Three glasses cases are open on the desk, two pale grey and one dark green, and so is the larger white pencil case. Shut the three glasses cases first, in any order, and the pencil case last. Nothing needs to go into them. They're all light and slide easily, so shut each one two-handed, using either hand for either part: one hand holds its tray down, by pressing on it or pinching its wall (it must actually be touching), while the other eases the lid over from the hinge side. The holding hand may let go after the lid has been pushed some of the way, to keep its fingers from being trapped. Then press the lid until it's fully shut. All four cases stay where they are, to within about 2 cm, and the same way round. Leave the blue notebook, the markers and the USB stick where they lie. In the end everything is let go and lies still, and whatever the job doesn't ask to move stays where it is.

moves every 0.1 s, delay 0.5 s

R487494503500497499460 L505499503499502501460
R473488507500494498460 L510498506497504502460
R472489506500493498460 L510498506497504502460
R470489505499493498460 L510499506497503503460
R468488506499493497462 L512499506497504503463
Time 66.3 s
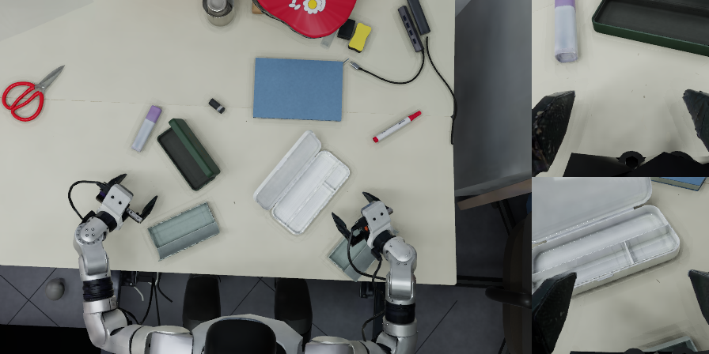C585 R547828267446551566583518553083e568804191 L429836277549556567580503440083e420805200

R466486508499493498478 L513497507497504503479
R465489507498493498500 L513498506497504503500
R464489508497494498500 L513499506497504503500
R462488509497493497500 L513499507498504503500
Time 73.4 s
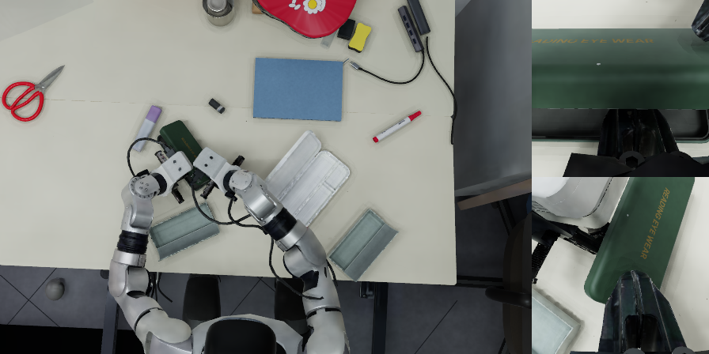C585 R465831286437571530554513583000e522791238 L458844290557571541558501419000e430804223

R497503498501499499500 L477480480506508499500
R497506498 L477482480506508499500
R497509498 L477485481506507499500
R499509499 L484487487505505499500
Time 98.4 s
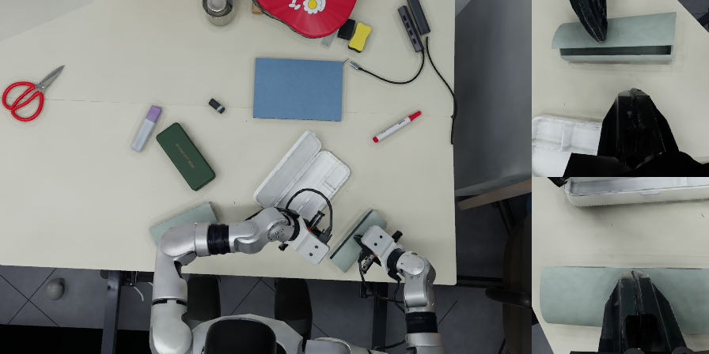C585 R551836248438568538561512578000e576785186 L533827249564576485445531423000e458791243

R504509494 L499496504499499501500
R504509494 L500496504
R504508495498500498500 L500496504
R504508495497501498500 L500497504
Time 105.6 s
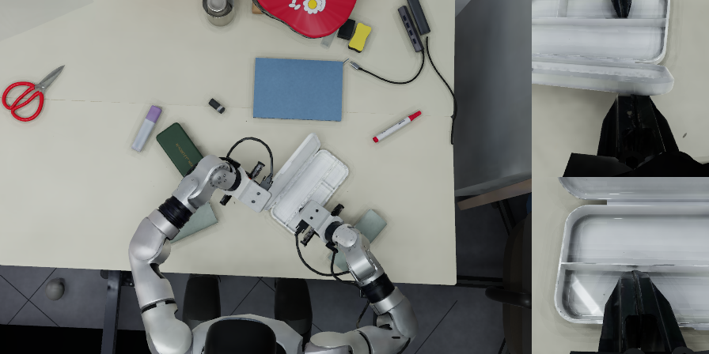C585 R521844264441569542561503579000e569800204 L501828272555582481445518418000e445786243

R505478497 L504499496
R511468493 L504499497
R515464490500499501500 L505499497
R511475492 L504499497
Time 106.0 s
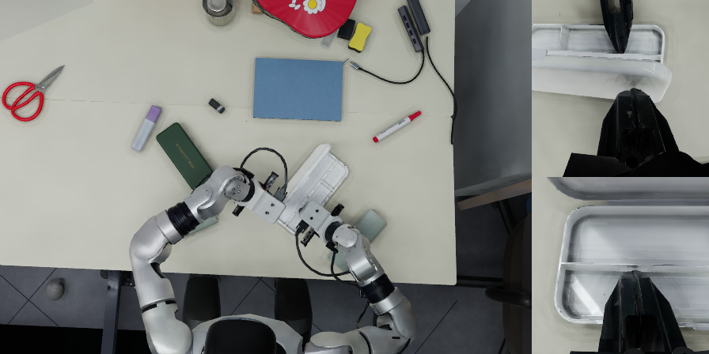C585 R521844264441569542561503580000e569800204 L507825266554582481445518419000e445785243

R511477492 L514504489
R514477490 L523510481
R514479491500499502500 L522510482
R507481495501498502500 L517517485499500500500
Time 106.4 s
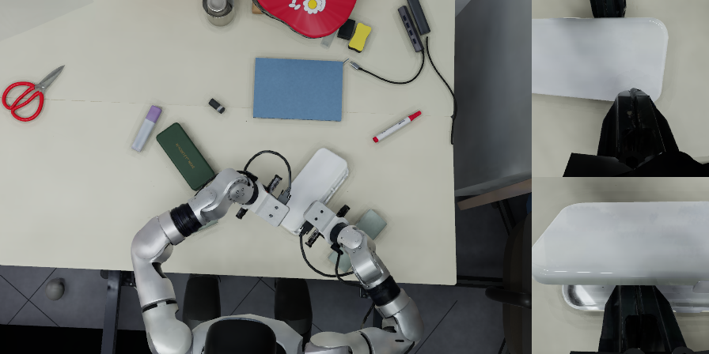C585 R525837262443571542561502579000e571796203 L509825265554582480445517418000e446785243

R505486497 L513521488
R506489497 L513522488
R505491498 L509517493
R503493499 L503515496
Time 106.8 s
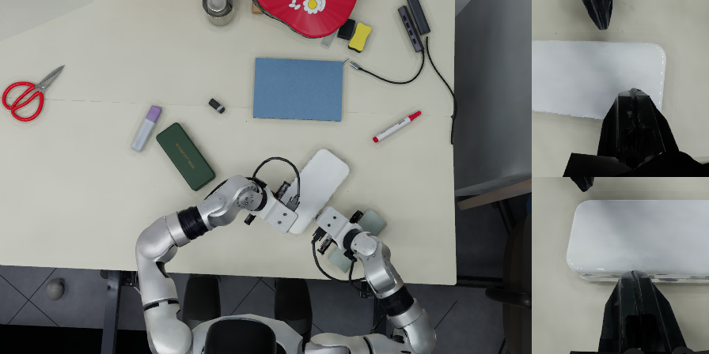C585 R531830259443572541561503579000e575790199 L514826261555581480444518419000e448786244

R502496499 L497514498
R501497499 L495513498
R501498499500499501500 L495511499
R501498499 L496510498
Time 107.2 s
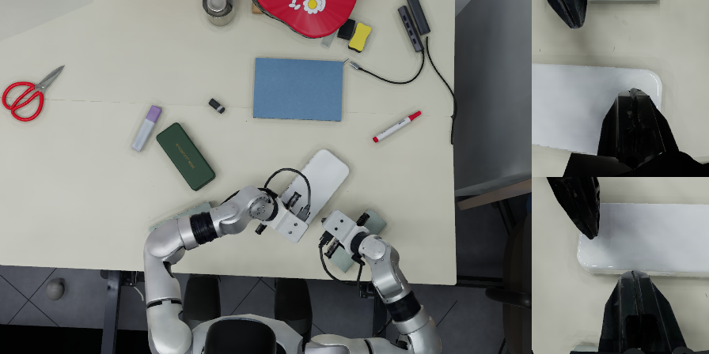C585 R533826257442571540559503580000e576786196 L520832256555581479444517419000e452790243

R502499500 L497509498
R503499501 L497509498
L497508499
L497507499
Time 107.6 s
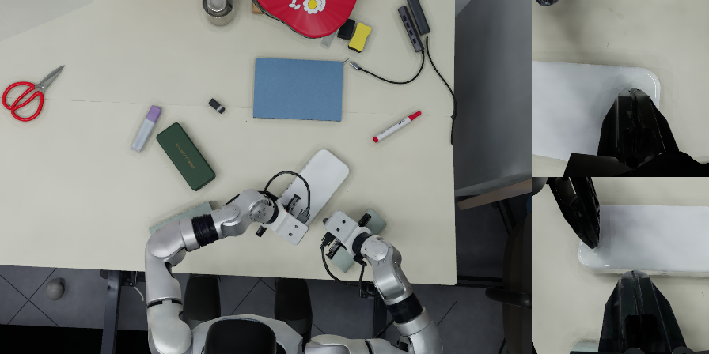C585 R533825257442570540559503581000e576786196 L519837255554581480445516418000e452792242

L497507499
L497507499
L497507499
L497507499
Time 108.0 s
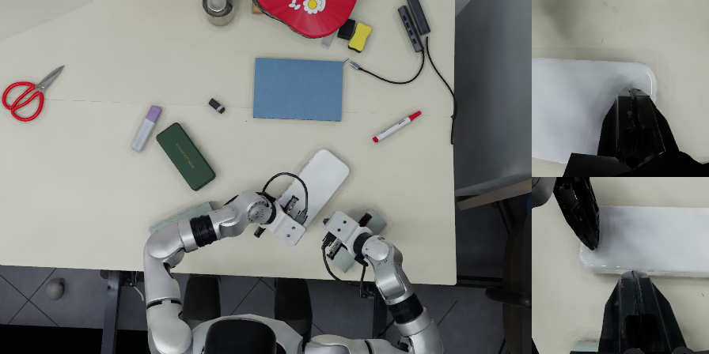C585 R533824257441570540559503581000e576785195 L518838255555581480444518419000e451793242

L497507499
L497507499
L497507499
R500497500 L498496499
R500495500 L499486499
R500496500 L500486499
R501491499500500500540 L501482499498500499540
R502484499500500500540 L499481499498500499540
R505479498500500500540 L496477500499501499540
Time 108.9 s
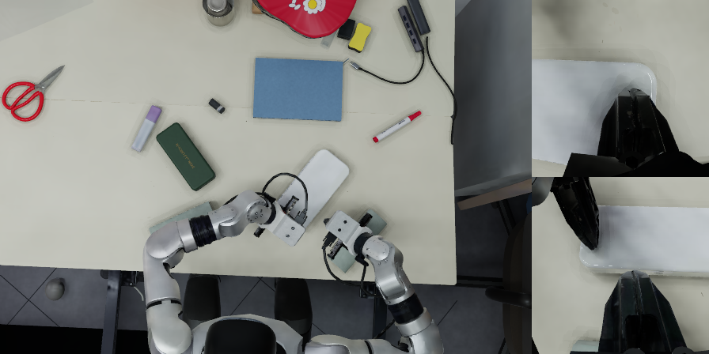C585 R534824257441570540559503581000e576785195 L518838255555581480444518419000e451793242

R506479498500500500540 L495476500500500499540
R506482499500500501539 L495480500500500499539
R505485500500500501524 L496484499499500499524
R504492500500500501508 L498490499499501499508
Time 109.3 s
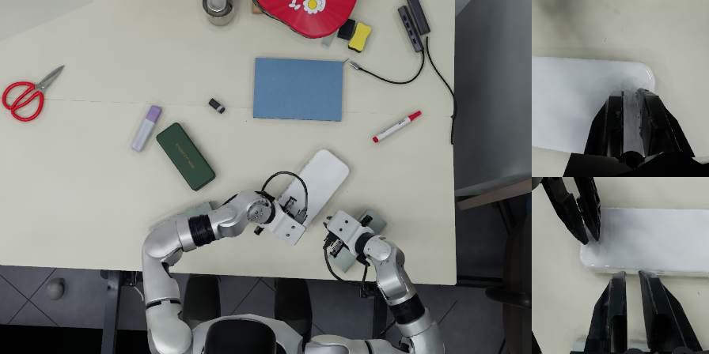C585 R534822257441570540559503581020e577784195 L517835255554582480444516419021e450791243

R503496500 L500494499
L501496500
L502496500
L502496500
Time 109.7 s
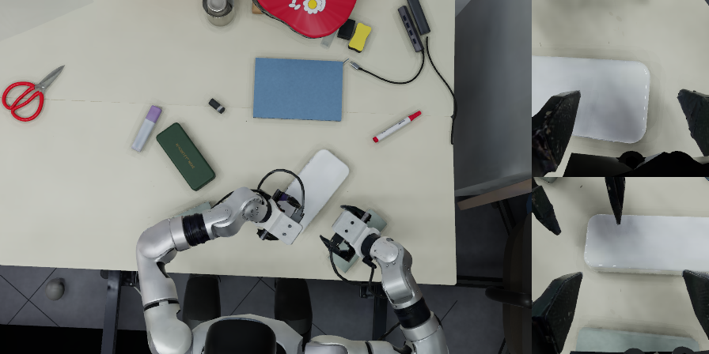C585 R536815256441570540558503581077e577780194 L515828256553582480444516419078e448787243

L502497500
L501498500
hold
hold
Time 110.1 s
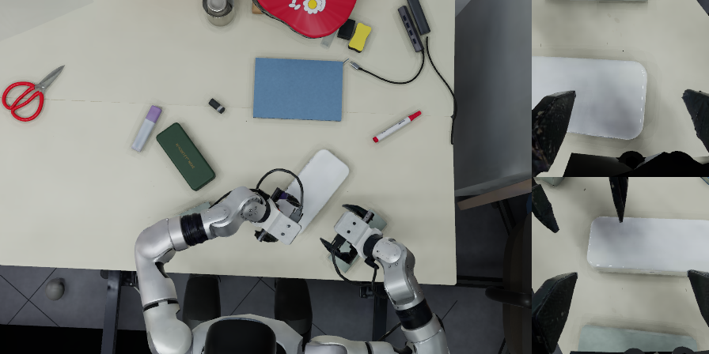C585 R536814256440570539558504582082e577779194 L514827256553582479444516419082e447787243

hold
hold
hold
hold
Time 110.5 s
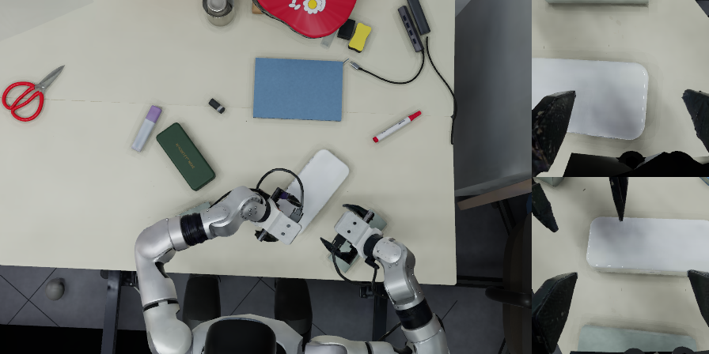C585 R536814256440570540558504581082e577779194 L515826256554582479444516419082e447787243

hold
hold
hold
hold
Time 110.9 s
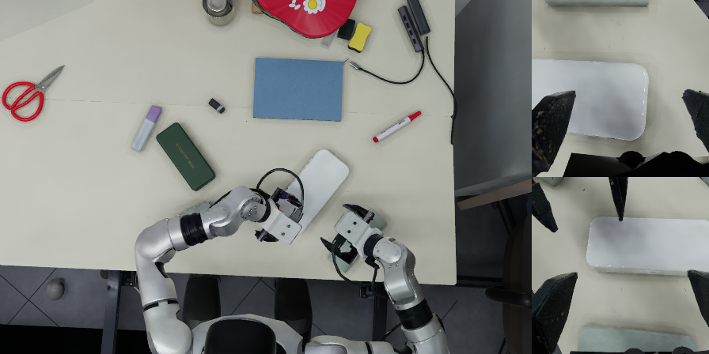C585 R536814256440570540558504581082e577779194 L515826256554581479444516419082e447787243

hold
hold
hold
hold
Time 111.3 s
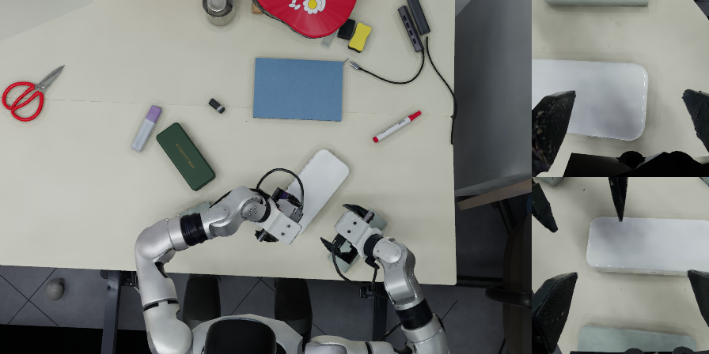C585 R536814256440570540558504581082e577779194 L515826256554581479444516419082e447787243

done
